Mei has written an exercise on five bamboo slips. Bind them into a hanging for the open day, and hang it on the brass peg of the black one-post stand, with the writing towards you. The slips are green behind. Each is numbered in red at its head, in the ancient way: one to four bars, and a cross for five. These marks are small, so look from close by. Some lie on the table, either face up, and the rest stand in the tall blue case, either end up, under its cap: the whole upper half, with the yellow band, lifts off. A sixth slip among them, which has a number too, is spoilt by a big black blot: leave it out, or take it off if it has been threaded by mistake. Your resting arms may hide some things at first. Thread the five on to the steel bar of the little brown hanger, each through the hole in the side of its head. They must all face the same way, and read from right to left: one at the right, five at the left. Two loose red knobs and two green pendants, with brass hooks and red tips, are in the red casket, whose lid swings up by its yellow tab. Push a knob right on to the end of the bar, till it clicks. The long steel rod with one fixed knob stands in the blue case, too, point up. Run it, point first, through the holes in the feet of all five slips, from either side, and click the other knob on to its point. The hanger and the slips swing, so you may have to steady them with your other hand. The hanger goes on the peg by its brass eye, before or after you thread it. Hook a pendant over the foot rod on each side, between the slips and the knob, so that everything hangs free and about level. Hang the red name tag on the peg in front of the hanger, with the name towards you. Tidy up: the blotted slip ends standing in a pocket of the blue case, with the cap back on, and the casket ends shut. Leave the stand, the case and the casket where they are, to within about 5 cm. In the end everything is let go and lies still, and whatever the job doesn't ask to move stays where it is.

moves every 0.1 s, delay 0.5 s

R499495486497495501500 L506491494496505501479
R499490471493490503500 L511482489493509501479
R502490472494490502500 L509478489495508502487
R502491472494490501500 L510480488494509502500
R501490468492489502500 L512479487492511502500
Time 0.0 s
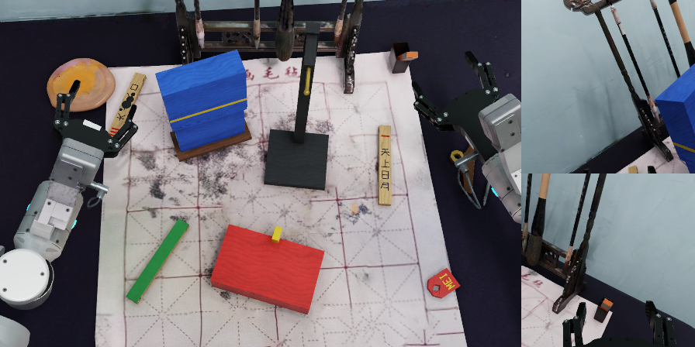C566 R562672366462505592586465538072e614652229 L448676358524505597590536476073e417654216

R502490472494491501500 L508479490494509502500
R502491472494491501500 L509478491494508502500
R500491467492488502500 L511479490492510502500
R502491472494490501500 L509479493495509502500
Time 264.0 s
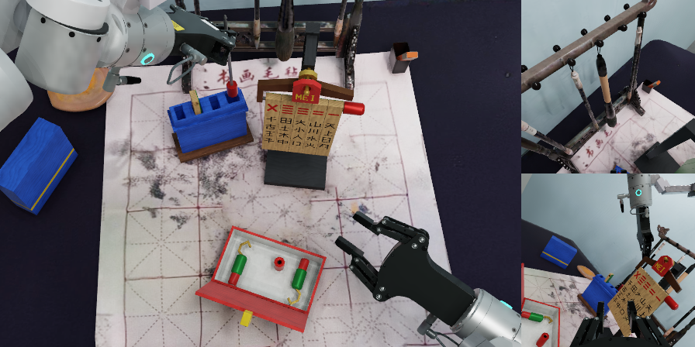C566 R524657303419491557550439561027e639619235 L492644359547570554576499435004e411587260

L489499478500502490497
L493496469501504484497
L491500480501501490497
L496502479500501491497
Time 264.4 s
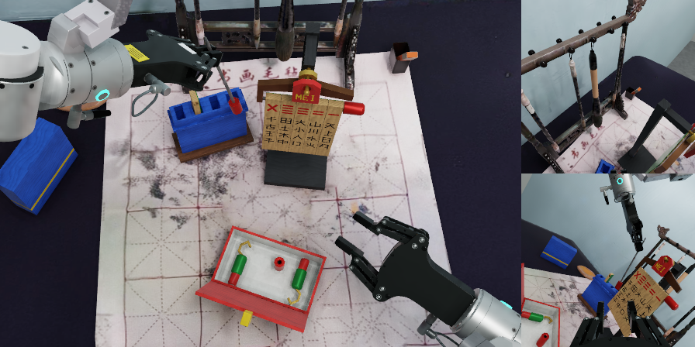C566 R524657303419491557550439561027e639619235 L488642349561559553572486432004e400591250

L502497470501504485497
L504499466500504483497
L509501466500503483497
L507501478500502490497e496511488
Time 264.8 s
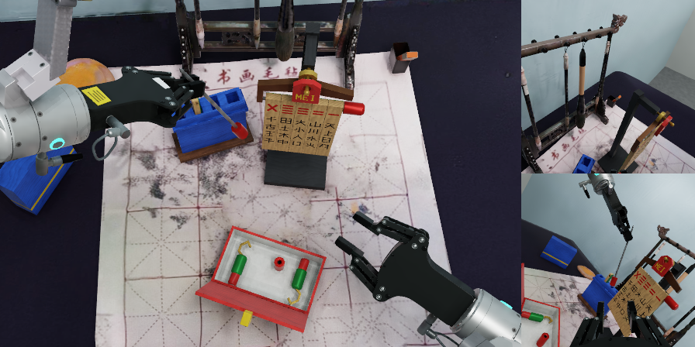C566 R524657303419491557550439561027e639619235 L484641338573546551566475429004e393595238

L509503481499502492497
L513497480501502489497
L513500478500503490497
L506502487499501495497
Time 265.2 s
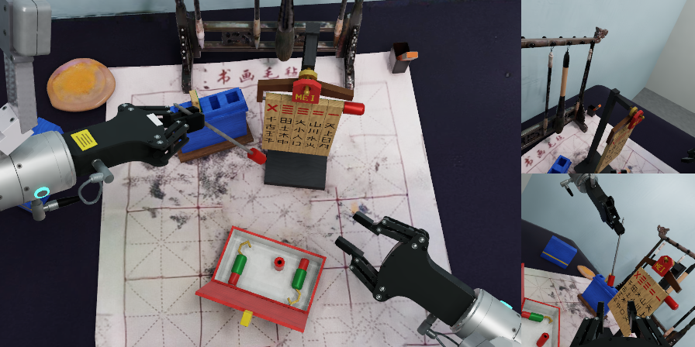C566 R524657303419491557550439561027e639619235 L486639327583528548555464425004e389598230

L505500490500501495497
L506498490500501494497
L507501489500501495497
L506500490500501496497
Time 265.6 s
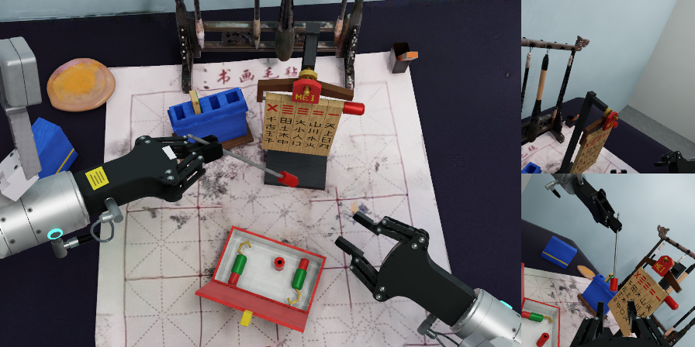C566 R524657303419491557550439561027e639619235 L491638319588514545547457423004e388602227

L505501492500501497497
L504500493500501497497
L505500493500501497497
L505499493500501496497
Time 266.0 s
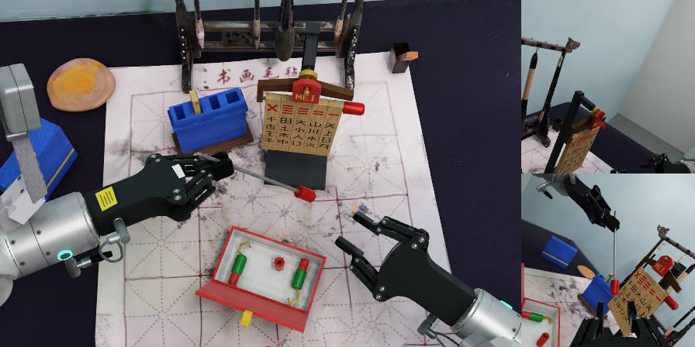C566 R524657303419491557550439561027e639619235 L494638314590507544542453422004e388603226

L504499494500501497497
L502501497
hold
hold
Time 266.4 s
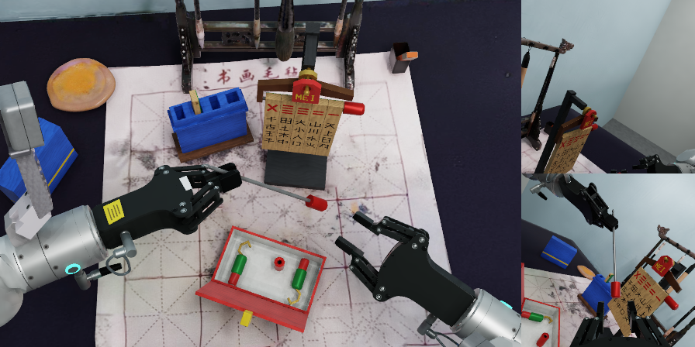C566 R524657303419491557550439561027e639619235 L496638311590503543539452421004e388604226

hold
hold
R494500506
R489499510500499500500
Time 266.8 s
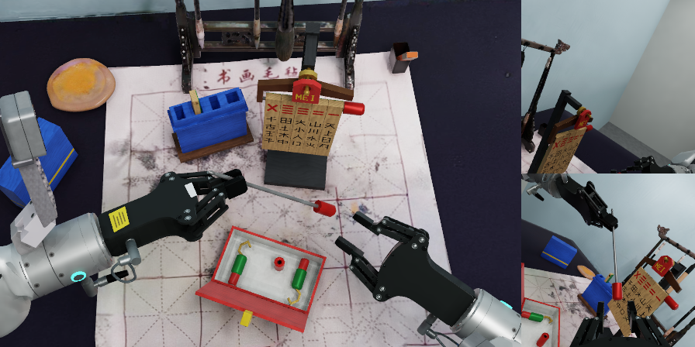C566 R524657303419491557550439561027e638619235 L497638310591500542536451421004e389605226

R488497511
R491497510501499500500
R493498507
R494498506
R494499505
R494499506
R494499506
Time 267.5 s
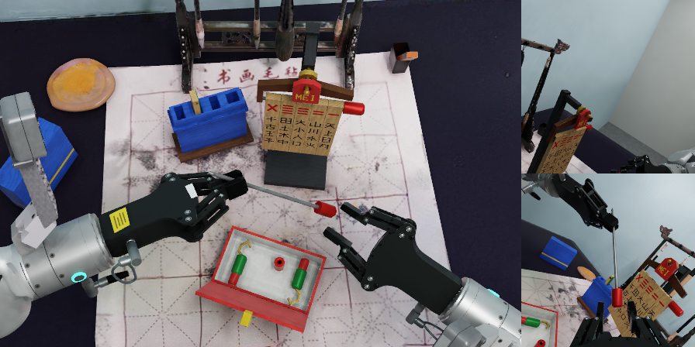C566 R520657306418491557549438562027e637621237 L497638310591500542536451421004e389605226

R494498505
R497499503
R499500502
R500500501500500500473
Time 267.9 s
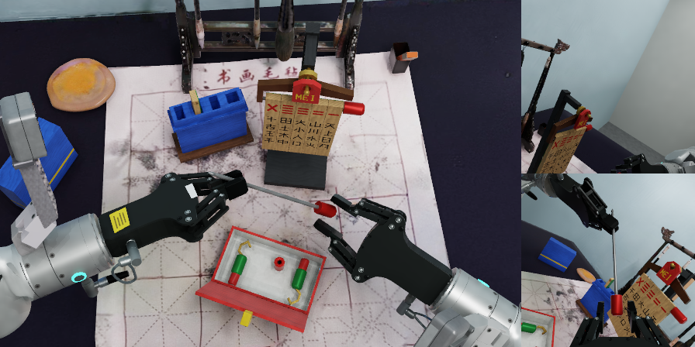C566 R518656308418491556549438562027e635622239 L497638310591500542536451421004e389605226

R499499500500499500473
R499499500500499500485
R500499500500500500486
R500499500500500500486
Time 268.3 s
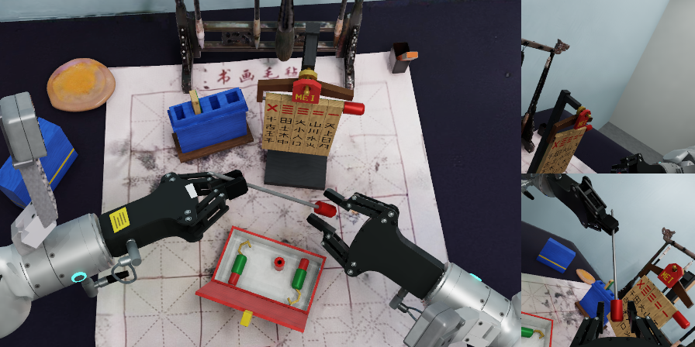C566 R516656309418491556549438562027e634623240 L497638310591500542536451421004e389605226

hold
hold
hold
hold
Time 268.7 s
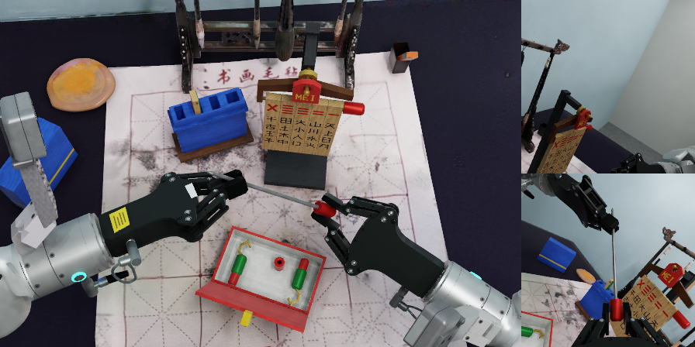C566 R516656310417491556548438562015e634623241 L497638310591500542536451421004e389605226

L500500500500500500518
L500500500500500500518
L500500500500500500514
hold
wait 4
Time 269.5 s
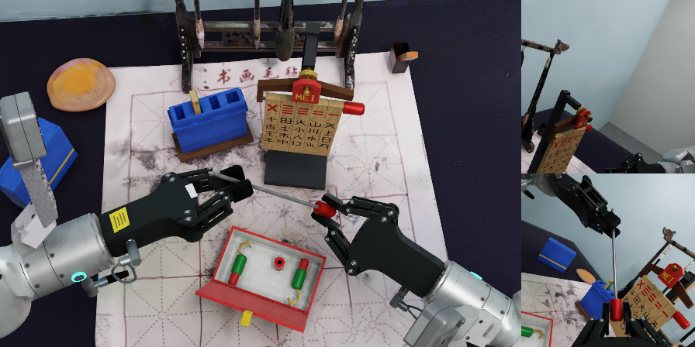C566 R516656310417491556548438562015e634623241 L497638310591500542536451421019e388605226

hold
L486500494
L472500488
L469502489
L486512505502503507500
L501522519505508513500
R513507500499500496490 L505518523506508512500
R527514499498501491490 L504514520505506510500
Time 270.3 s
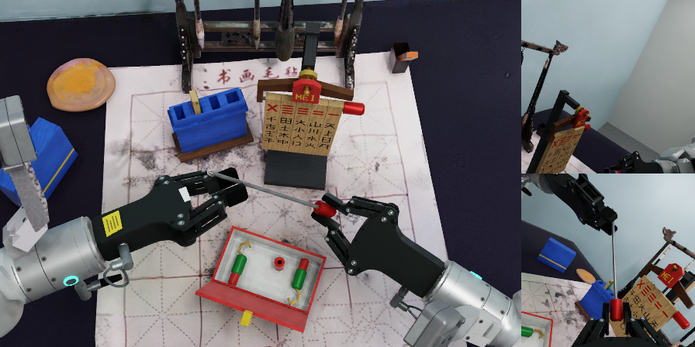C566 R516656310417491556548438562015e634623241 L494637308591499541536451420021e388604224

R535518500497502488490 L503514518504505510500
R523512500498501492490 L502508512503503506500
R524511502499501493490 L502507512503504506479
R529515502498501490490 L503512514504506509479
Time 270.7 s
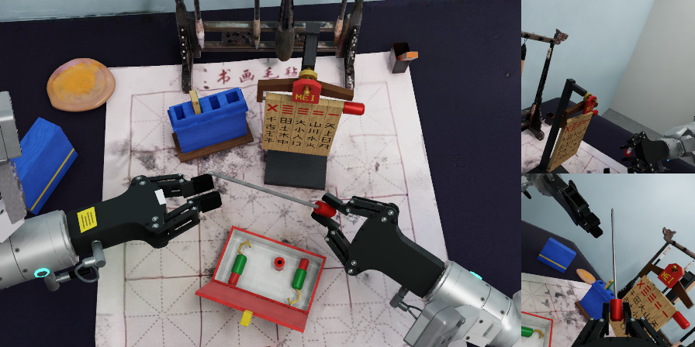C566 R517656309417492556548438562015e635622240 L489643310593509535535458416021e388603224

R535517503497502488490 L504514517504506510490
R523511502498501493490 L503509512503503506500
R522511507498501493490 L502509512503503506500
R527515512497501491490 L502514514504505509500
